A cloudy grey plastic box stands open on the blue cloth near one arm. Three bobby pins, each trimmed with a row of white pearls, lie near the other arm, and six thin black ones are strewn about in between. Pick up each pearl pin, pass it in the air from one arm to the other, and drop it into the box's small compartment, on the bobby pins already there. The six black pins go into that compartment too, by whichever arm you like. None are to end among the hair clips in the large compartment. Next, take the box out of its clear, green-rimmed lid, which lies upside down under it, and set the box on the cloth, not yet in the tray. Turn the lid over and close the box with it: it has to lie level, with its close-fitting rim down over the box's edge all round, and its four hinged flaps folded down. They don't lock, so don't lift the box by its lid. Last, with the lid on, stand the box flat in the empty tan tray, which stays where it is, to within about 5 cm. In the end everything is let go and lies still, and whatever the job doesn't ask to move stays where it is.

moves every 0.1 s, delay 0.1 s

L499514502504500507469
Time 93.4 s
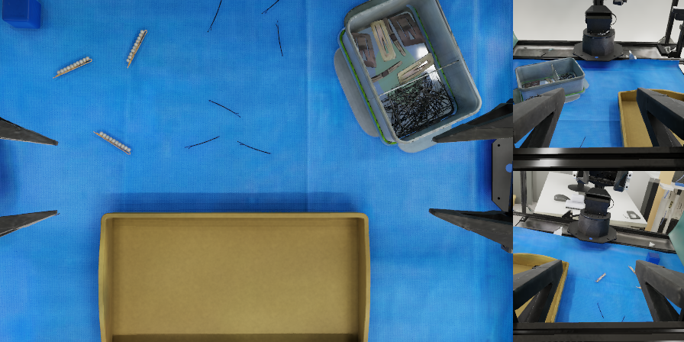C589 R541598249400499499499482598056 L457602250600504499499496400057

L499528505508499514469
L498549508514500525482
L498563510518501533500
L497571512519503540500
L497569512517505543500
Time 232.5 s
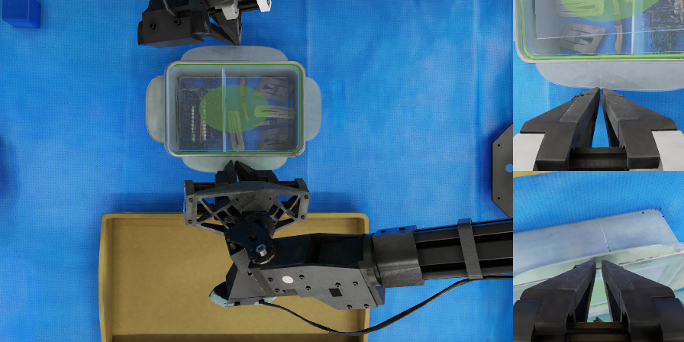C589 R494659252479587544403477499000 L496660295535582455408539499000

R502517512 L498517482
R502514513 L498514481
R502512509 L498511485
R502510506 L497508489
R503509505 L498506490
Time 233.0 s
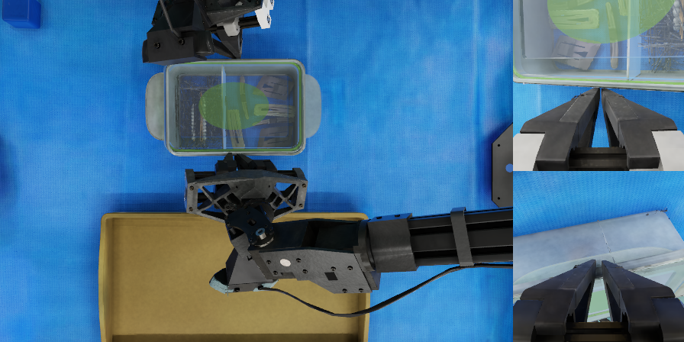C589 R493662255479587544403477499000 L496663291535582455408538498000

R503509505 L498506490
R503505497 L498501498
R502500490 L498497505
R501488484 L499486512
R498477479 L499478518
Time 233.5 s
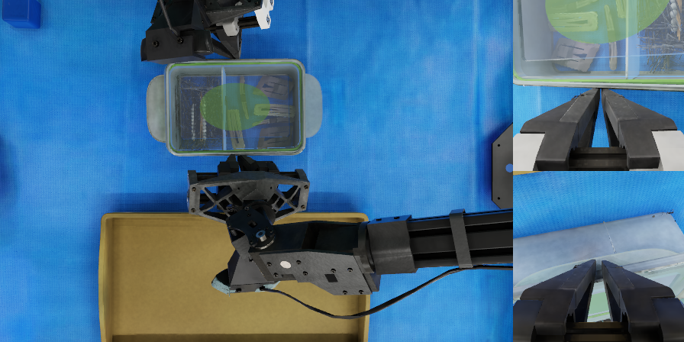C589 R495662254481587545402479500000 L496662291534582454407538500000

R502468485497502511500 L493472512495492497500
R507461493495504522500 L488467504491484493500
R515464505487511535500 L481466493483471489500
R523471512481514541500 L476470487476461488500
R528484517472518540500 L471481484473455490500
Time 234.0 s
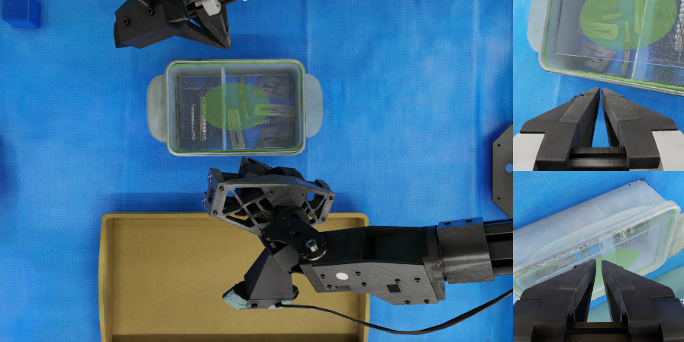C589 R499650253462583540413453515000 L492650291551571451414544474000

R531493520466520536500 L467491482472453493500
R532500519461521531500 L463498479473452496500
R533503518459521527500 L460503477473451499500
R532504518457521525500 L456510475474451502500
R532507518456522523500 L452517471474453505500
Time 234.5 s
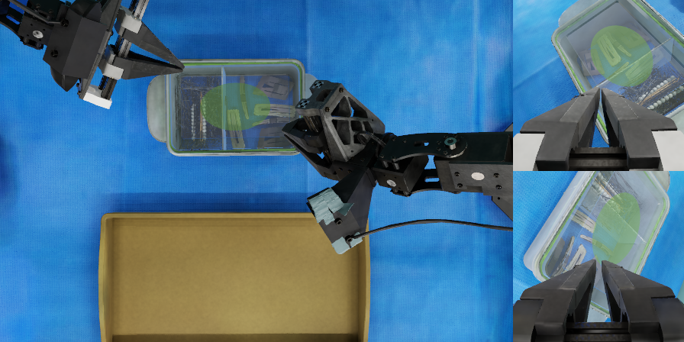C589 R513646264430570517459442570000 L477646283584549478462525411000

R530510517454524521500 L461522474479467507500
R529514516453525519500 L470525481485479507500
R522516511463518513500 L483520490491489506500
R517517508474511507500 L491512494496496504500
R509514501486504502500 L495508496498500503500
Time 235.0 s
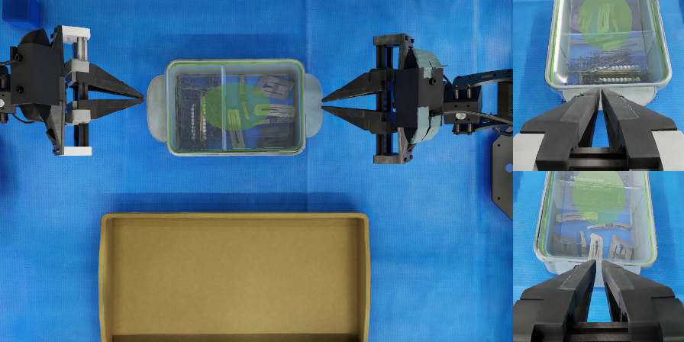C589 R525649273415553504499490600000 L465651275586551501501502400000

R503510497493501500500 L496507497
R500508496497500499500 L496508497
R500508496 L496508498
R500508496 L497507498
R500507496 L498506499
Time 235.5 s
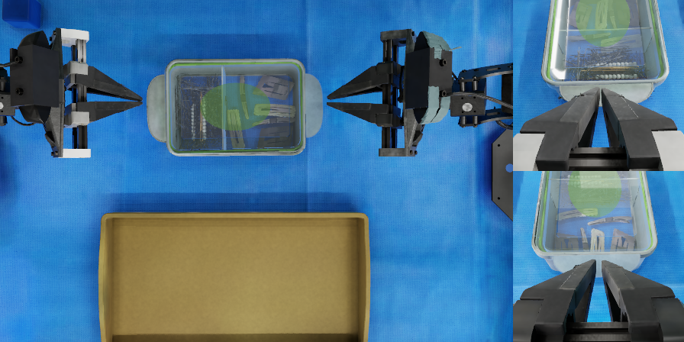C589 R527650274414551503502498600000 L464651274585552501501501400000

R500505496 L499503499
R500503497
R500501498
hold
hold
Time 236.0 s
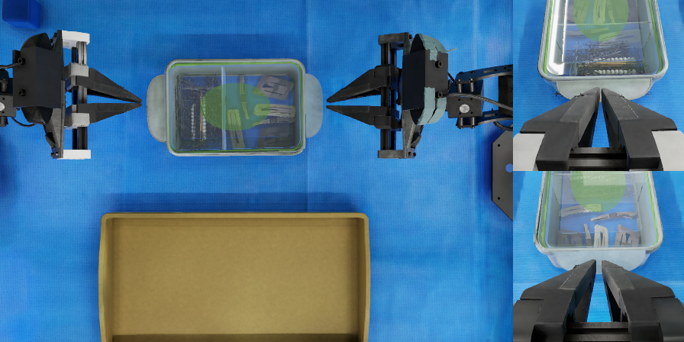C589 R527652274415552502502499600000 L464653274585553500500500400000

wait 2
R497509501500500497500 L505509499500500503500
R495518501500499493500 L510517498500499506500
R493519501500499492500 L511518498501500506500
R491515502501499494500 L510515498501500506500
R490512503501500495500 L509514500501500505500
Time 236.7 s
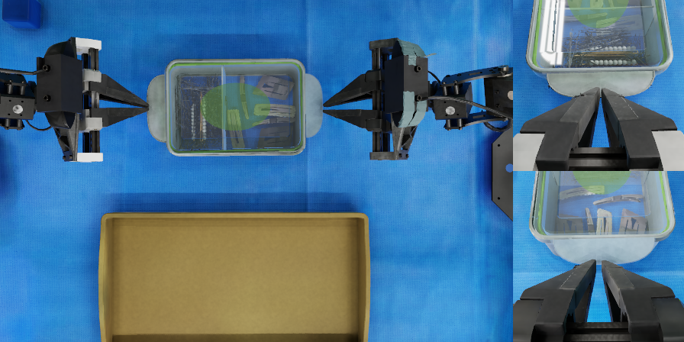C589 R526658273419559501501500600000 L465659273580559501501500400000

R490511503501500495500 L511512501501500505500
R488509504501500496500 L512510501501500504500
R487507503501500497500 L513508501501501503500
R484504503 L515505500501501502500
R483502503501500499500 L517502500
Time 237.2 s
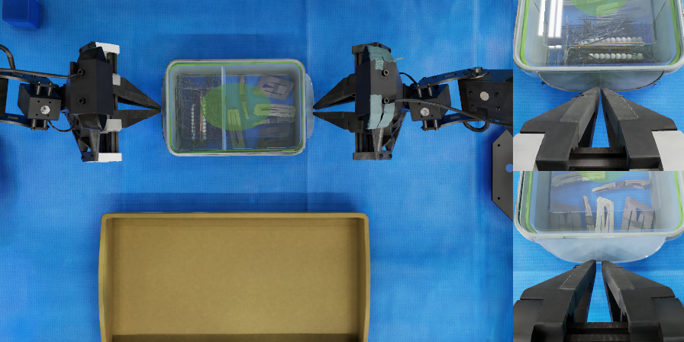C589 R523664273424566500500500600000 L468665273575566501502500400000

R487499503 L513499500
R492496503 L508497500
R497498503501500500500 L503499500501501501500
R501501502501500499500 L500502500
R502508503501500497500 L498509500501501504500
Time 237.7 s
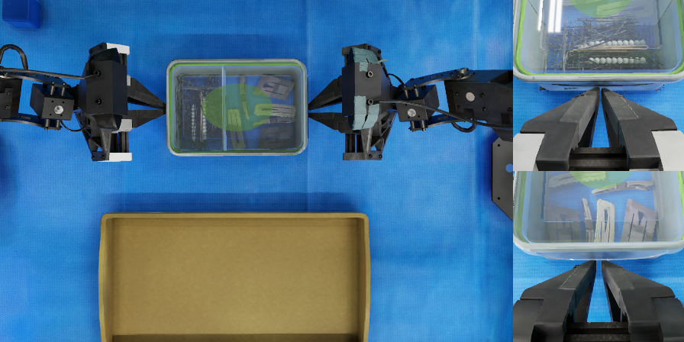C589 R521666273426567500500500600000 L470667273574568501502500400000

R504514502500500494500 L497514500501500506500
R502515502500500494500 L498514500500500505500
R499512503501500496500 L501512499500501504500
R492505503 L508506500
R489501503 L512502500
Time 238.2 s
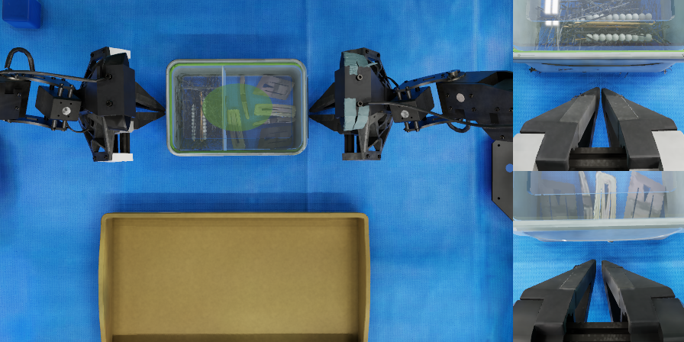C589 R523673273432573500501501600000 L468673273568573501502499400000

R485496503 L515498499
R484494502 L516494499
R483491503 L517492500
R483490502501500502500 L517491500501501498500
R487491503 L513492499
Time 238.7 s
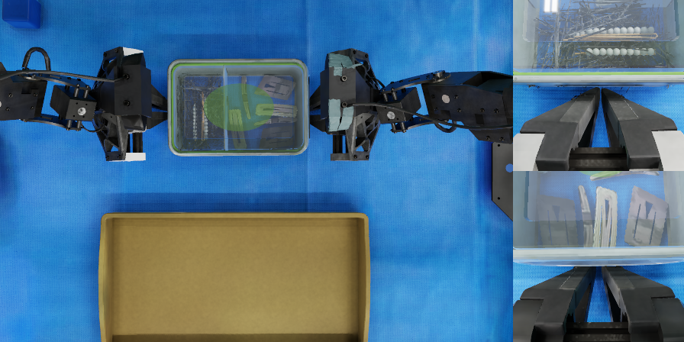C589 R520673273433574500501500600000 L472674273567574501502499400000

R487490502501499504500 L512491499501501497500
R487490501501499504500 L513490499501501496500
R487490502501499504500 L512490499501501496500
R487489502501499504500 L512491499501501496500
R488490502501499504500 L512491498501502496500
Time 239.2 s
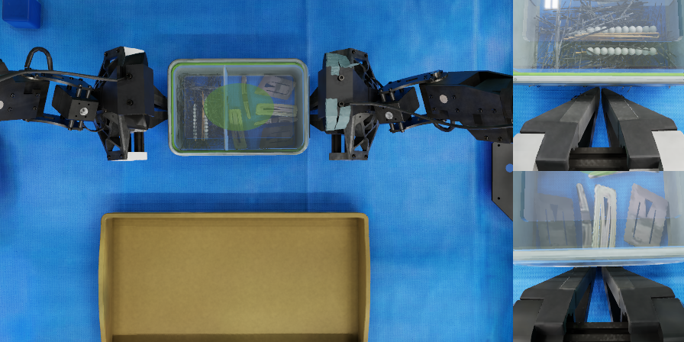C589 R520674273434575501501500600000 L472674274566575501503499400000

R487490502501499504500 L512491498501502496500
R487489502501499504500 L512490498501502496500
R487483502502499507500 L512484498501502494500
R486477502501500509500 L514478498501502491500
R486465502501500513500 L515466498501501487500
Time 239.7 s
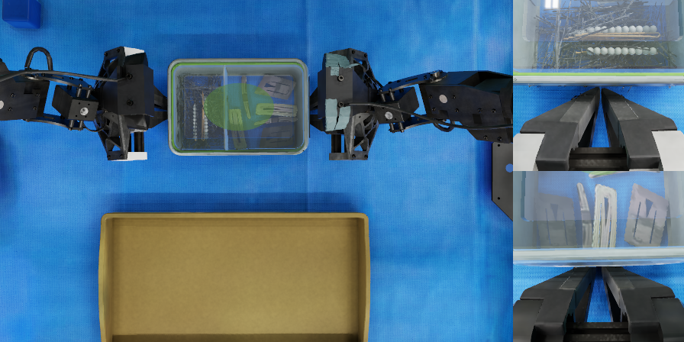C589 R520674273433575501501500600000 L472674273566575501502500400000

R485453502501500517500 L516455498501501483500
R484447502501499520500 L517447499501501480500
R484445501502499521500 L517445499501502479500
R484444495502499521500 L517444493502502478500
R484443488501499521500 L516443487501502478500
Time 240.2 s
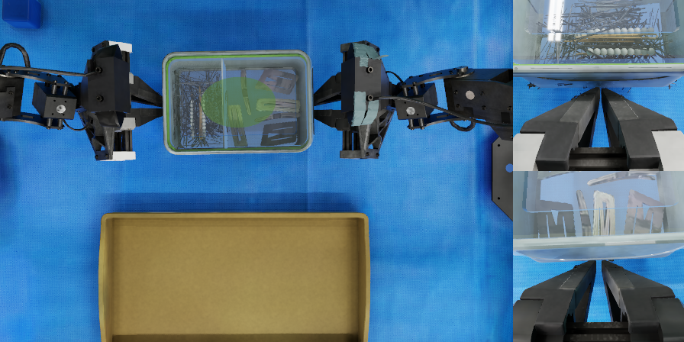C589 R520663274423564502502500600000 L472663273576565502503499400000

R485451474501498518500 L514452473501502482500
R486460461501497515500 L513460460501503485500
R487468459501497512500 L512469458500503488500
R488474458500497510500 L511474458500502490500
R489477459500499509500 L510477458500501492500
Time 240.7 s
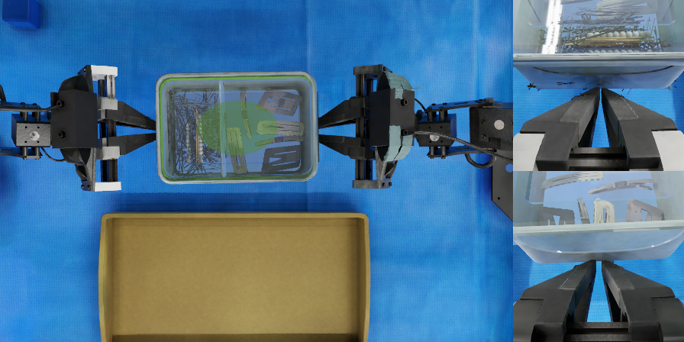C589 R519653263416554502502499600000 L472654263584554502502501400000

R489479463500499508500 L510479460499501493500
R489480461499500507500 L509481460498501493500
R489481462499501506500 L509482460498500493500
R489482465499501506500 L509482463498499493500
R488483465498501506500 L509483463498499494500
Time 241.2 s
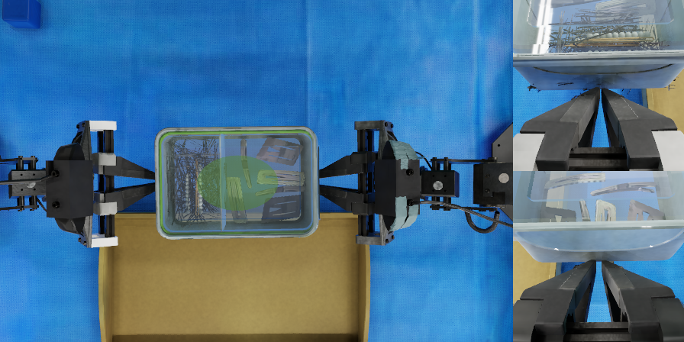C589 R519652245415552501500498600000 L472652246585552501500502400000

R485484463498501506500 L512485462498499495500
R484485465499501505500 L514486464499499495500
R483485464499501505500 L514487461499499495500
R482483463499502506500 L515485460498498494500
R482481466498502507500 L515484463498498494500
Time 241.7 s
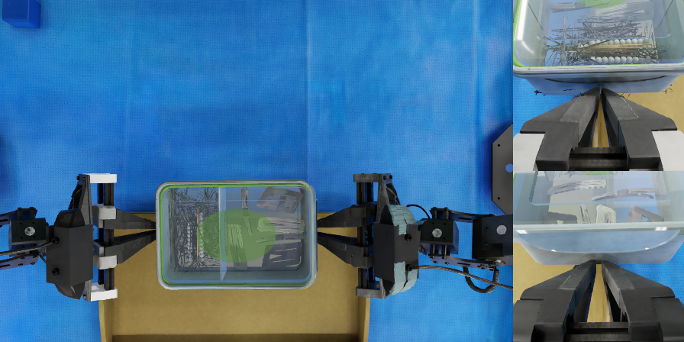C589 R519652229415553500499499600000 L471653230585553501499502400000

R482483465498502506500 L515484463498498495500
R482486465499502504500 L514487462498498496500
R482486468498503505500 L514488466498498496500
R483494476498503502500 L514496473498498499500
R483503483499503498500 L514505480498498503500
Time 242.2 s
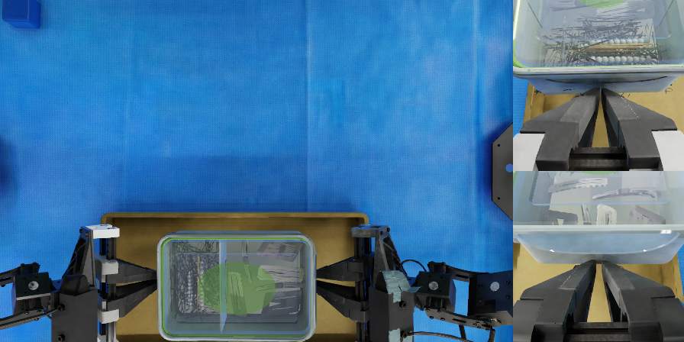C589 R519654213416555499498499600000 L471655214584555500499502400000

R483511492499503495500 L515513488499498506500
R483512496498502494500 L515514493498498506500
R482505501498502497500 L515507497498498503500
R481503504498502498500 L516504501498498502500
R481501505499503499500 L518502502499498502500
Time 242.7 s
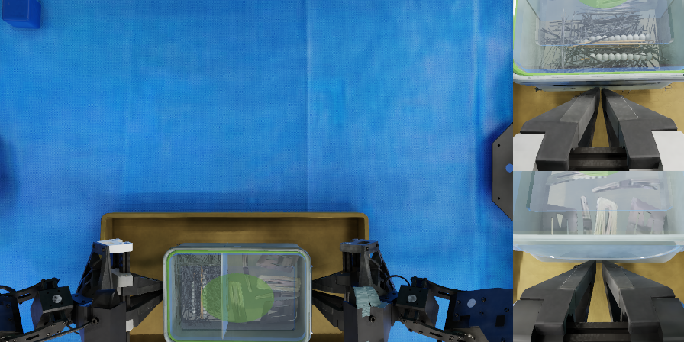C589 R519664208424565499498499600000 L471665209576565500499502400000

R480500505499503499500 L519501503499498501500
R479497506499503500500 L519499502498498500500
R479494506498503501500 L519496503498497499500
R478491508498503503500 L519494503498497498500
R477489508498503503500 L518494504499497498500
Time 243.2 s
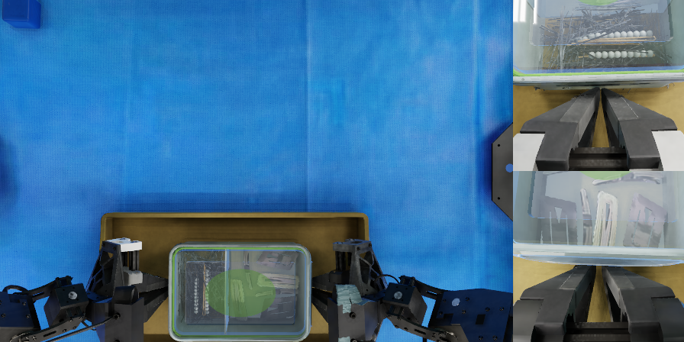C589 R520671207430572499497499600000 L472670208571571500498502400000

R478491508499503503500 L518495505499497499500
R480493509499504502500 L518496504498498499500
R481491510499504503500 L517494505498497498500
R481489509499504504500 L517491506499497497500
R480488509499504504500 L518489505499497496500
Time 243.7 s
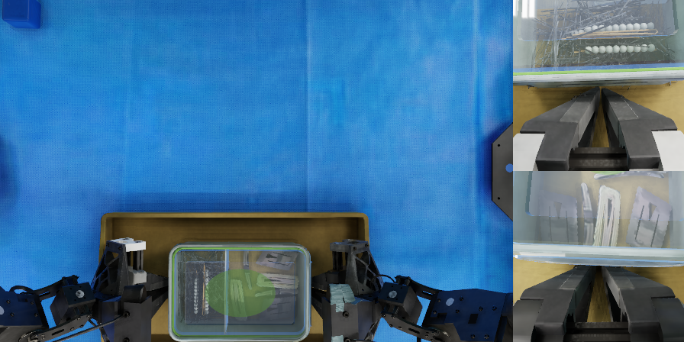C589 R519672207432573499497499600000 L472673208568573500498502400000

R479488509499504504500 L518488505499497496500
R480487509499503504500 L518488505498497496500
R479486509499503505500 L518488505498497496500
R479486509499503505500 L518488505498497496500
R480486510499503505500 L518488505499497496500
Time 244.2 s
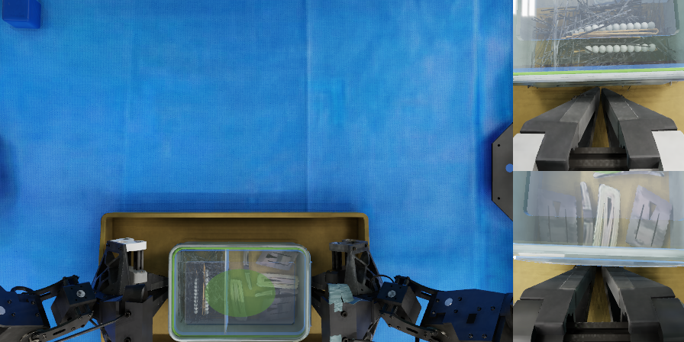C589 R519673207433574499498499600000 L472673208568574500498502400000

R480486510499503505500 L518487505499497495500
R479486509499503505500 L518488505499497495500
R480486509499503505500 L518488505499497495500
R480487509499503505500 L518487505499497495500
R480487510499503505500 L518487505499497495500
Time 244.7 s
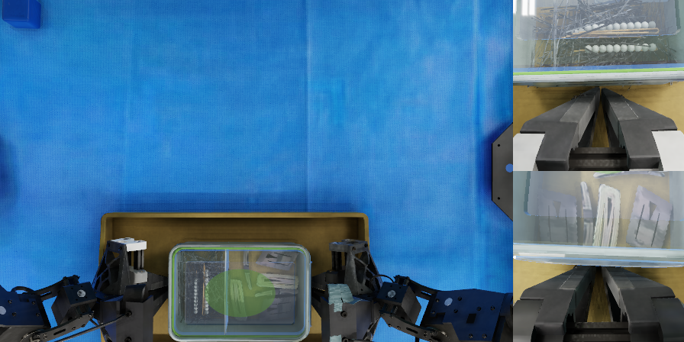C589 R519673207433574499497499600000 L472674208567574500498502400000

R480487509499503505500 L518487505499497495500
R486487507499503505500 L512488504498497495500
R492488505499503505500 L506489503499497495500
R498488504499503505500 L501489503499498495500
R503488502500502504500 L495489502499499496500
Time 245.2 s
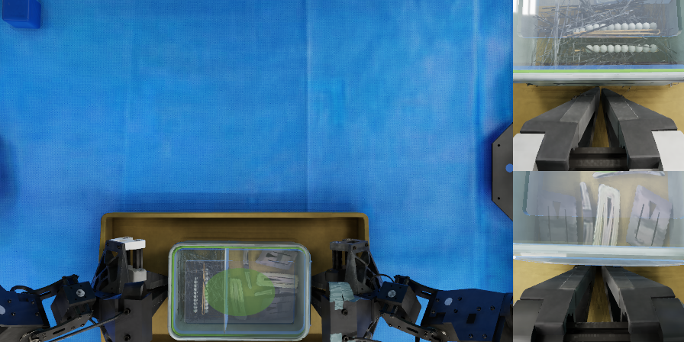C589 R519673207432573500499500600000 L471673209568573501500502400000

R506479499499500507500 L493480499499500494500
R507471497499499509500 L491473497499501491500
R507457497499499515530 L490458495499502485530
R508446497499499519530 L490446495499502481530
R508440498499499522521 L490441495499502479522
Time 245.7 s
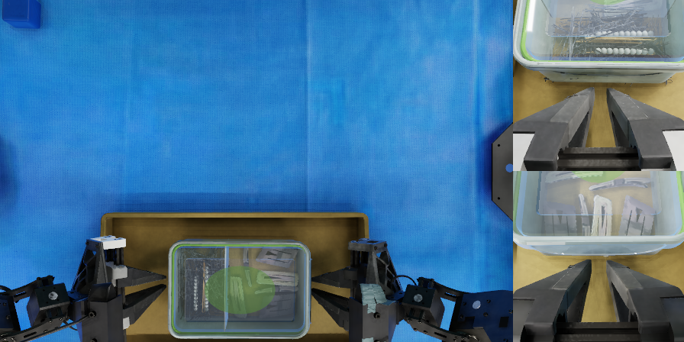C589 R523663208424564502502499600016 L468664210577564503502502400017

R509441497499499522505 L489442496499501479500
R507455499500499517500 L491456497499501484500
R505467498500499512500 L494469498499501488500
R502481499499499506500 L497483498500501494500
R500489499499499503500 L499490498500501497500
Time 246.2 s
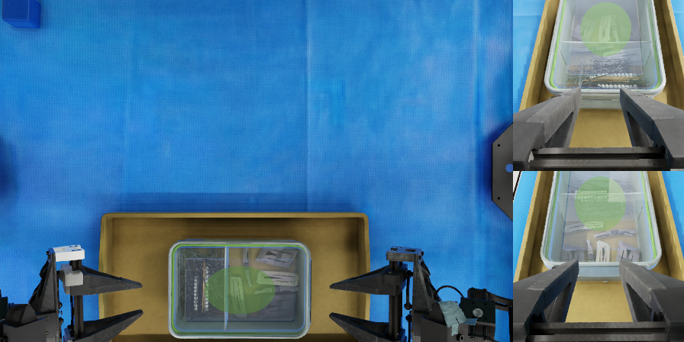C589 R526646208411545502502500600029 L465646210589545503502501400030

R499494499 L499494497
R499495499 L499495497
R499495499 L499495496
R499495499 L500495496
R499496499 L500497497
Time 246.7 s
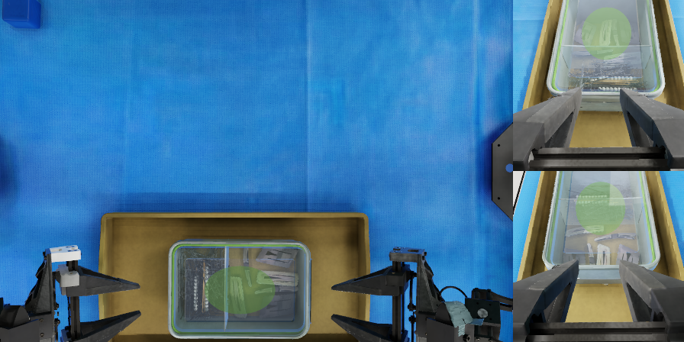C589 R526644208410544501502501600029 L465645210590544503502501400030

R499497499 L500498498
R499498499 L500498498
L500499499
hold
hold
